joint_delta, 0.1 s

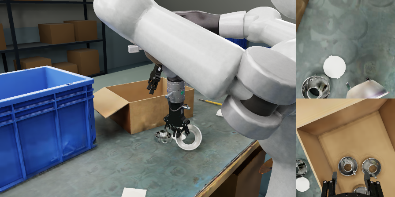R joints 107 8 -124 -36 71 47 59, 614 -51 151, 18 29 -94, 87 -50 1, 55. L joints -118 16 127 -98 -103 53 -11, 381 24 52, 4 -12 -99, -96 -28 -1, 5. Camera -195 628 479, 73 -60 -33, -63 -77 0

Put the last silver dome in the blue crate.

R500500500500500500500501 L462508486497500524469495
